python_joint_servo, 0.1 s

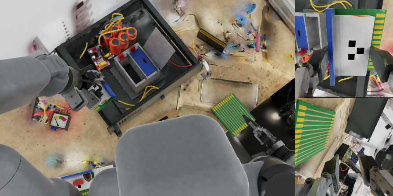R joints -131 53 46 102 -90 1 44, 224 -340 82, 87 40 -27, 3 52 86, 31. L joints 96 71 -41 -123 -19 -15 7, 379 132 210, 14 -31 -94, -41 85 -34, 55. Camera 4 45 1293, 28 -5 -96, -19 -98 0
right.servo_j([-2.282, 0.922, 0.811, 1.774, -1.569, 0.021, 0.769])
right.gripper.move(0.031)
left.servo_j([1.677, 1.237, -0.707, -2.148, -0.333, -0.261, 0.123])
left.gripper.move(0.055)

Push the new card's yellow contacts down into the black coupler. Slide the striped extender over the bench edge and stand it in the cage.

right.servo_j([-2.251, 0.993, 0.767, 1.707, -1.493, 0.039, 0.872])
right.gripper.move(0.030)
left.servo_j([1.678, 1.234, -0.707, -2.148, -0.330, -0.262, 0.123])
left.gripper.move(0.014)
